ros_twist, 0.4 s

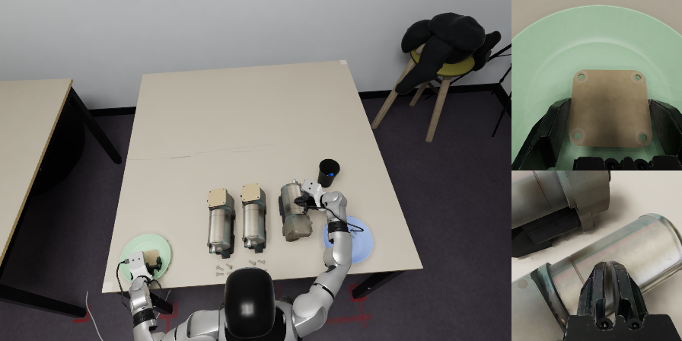R 397 -175 145, 37 66 -66, 87 -49 1, 4. L 261 388 15, 77 10 -63, 14 -99 1, 70. Camera -86 -8 1174, 52 -2 -85, -7 -100 -2

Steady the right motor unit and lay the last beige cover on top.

right_twist: {linear: {x: 0.000, y: 0.001, z: 0.001}, angular: {x: 0.00, y: 0.00, z: 0.00}}
right_gripper: {position: 0.005}
left_twist: {linear: {x: 0.000, y: -0.001, z: 0.036}, angular: {x: -0.01, y: 0.00, z: 0.00}}
left_gripper: {position: 0.029}
